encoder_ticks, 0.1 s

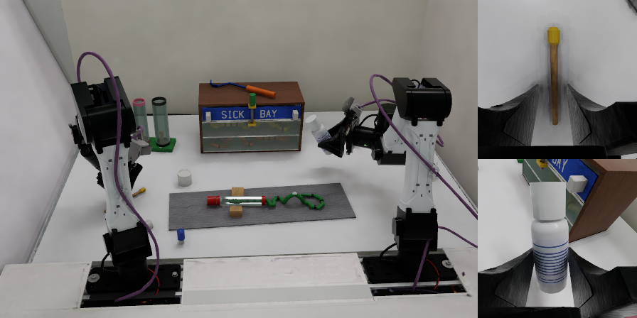R joints -5 114 43 67 -65 -18, 426 -191 99, 49 87 -4, 85 -47 24, 42. L joints 23 94 50 -35 28 65, 288 371 18, 34 -36 -87, -71 -70 1, 35. Camera -765 120 822, 83 -5 -55, -5 -100 0
1993,3340,2535,2808,1303,1842,42,2305,3114,2621,1654,2370,2790,35

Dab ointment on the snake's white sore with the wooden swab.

1993,3340,2535,2808,1303,1842,0,2304,3114,2621,1655,2370,2786,35
